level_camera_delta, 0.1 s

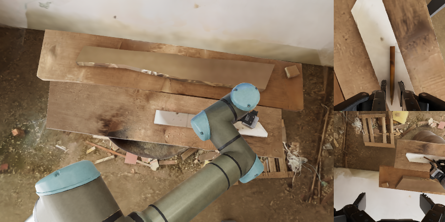R 487 532 35, 2 87 49, -100 2 2, 87. L 214 941 212, 2 100 -1, -47 0 -88, 21. Camera 973, 0 97 26, 100 0 0

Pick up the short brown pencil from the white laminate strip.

L498503501500500500499
